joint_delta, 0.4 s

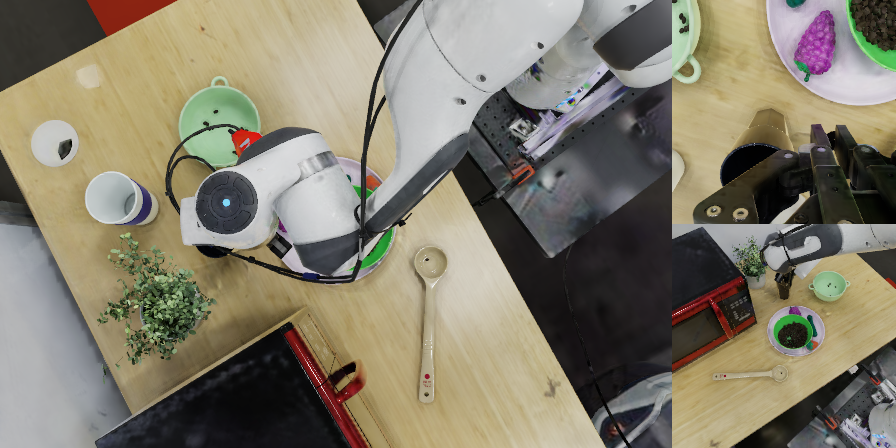R joints -8 15 2 -117 1 134 -19, 594 -64 177, 2 0 -100, -20 98 -1, 12. Camera 534 69 1169, -4 -6 -100, -80 60 0

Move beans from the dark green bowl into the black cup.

R479629492696498427469488
